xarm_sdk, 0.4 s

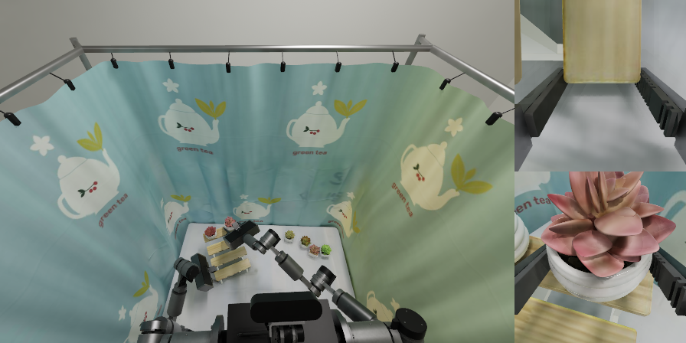R 527 185 222, 69 48 -54, 57 -82 0, 61. L 332 272 41, 12 -35 -93, -94 -35 1, 51. Camera -73 70 1250, 70 -3 -72, -5 -100 0
right.set_servo_cartesian([527.4, 184.5, 222.4, 179.7, -57.2, 35.3])
right.set_gripper_position(563)
left.set_servo_cartesian([332.2, 272.1, 40.9, 179.7, -21.5, -69.6])
left.set_gripper_position(467)

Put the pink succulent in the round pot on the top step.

right.set_servo_cartesian([529.6, 181.4, 210.2, 179.5, -56.9, 35.4])
right.set_gripper_position(445)
left.set_gripper_position(373)
